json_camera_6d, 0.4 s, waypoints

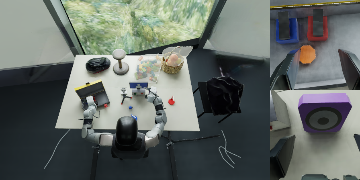R 148 57 1261, 13 -8 99, 98 19 -11, 82. L -363 110 1250, -20 -27 94, 95 -27 13, 51. Camera 1193, 0 -47 -88
{"right": {"position": [0.148, 0.057, 1.261], "rotation": [0.181, -0.978, -0.103, 0.975, 0.192, -0.109], "gripper": 0.082}, "left": {"position": [-0.363, 0.110, 1.250], "rotation": [-0.220, -0.926, -0.307, 0.954, -0.270, 0.128], "gripper": 0.051}}

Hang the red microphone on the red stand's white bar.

{"right": {"position": [0.148, 0.057, 1.260], "rotation": [0.180, -0.978, -0.104, 0.975, 0.192, -0.112], "gripper": 0.083}, "left": {"position": [-0.366, 0.109, 1.248], "rotation": [-0.223, -0.925, -0.309, 0.950, -0.276, 0.142], "gripper": 0.050}}
